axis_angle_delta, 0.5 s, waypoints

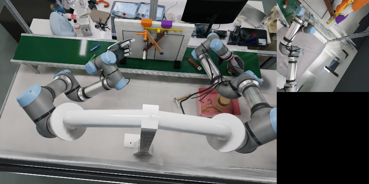R 653 -666 240, 47 -11 -88, -44 -89 -13, 24, tips -36 109 199, -34 149 200, -24 122 123, -46 121 109, -64 115 91. L 636 112 551, 56 -66 50, 63 -5 -77, 30, tips 40 107 196, 36 152 198, 26 121 119, 47 120 105, 66 113 87. Camera -203 24 1623, 40 3 -92, 8 -100 0

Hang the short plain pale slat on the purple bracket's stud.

right position: 0.0 -0.1 2.1; rotation: -0.58 -0.06 -0.81 0.1; gripper: 0.0; thumb: 0.0 0.0 0.0; index: 0.0 0.0 0.0; middle: 0.0 0.0 0.0; little: 0.0 0.0 0.0
left position: 0.0 0.0 0.0; rotation: -0.04 -0.74 0.67 0.1; gripper: 3.7; thumb: 0.0 0.0 0.0; index: 0.0 0.0 0.0
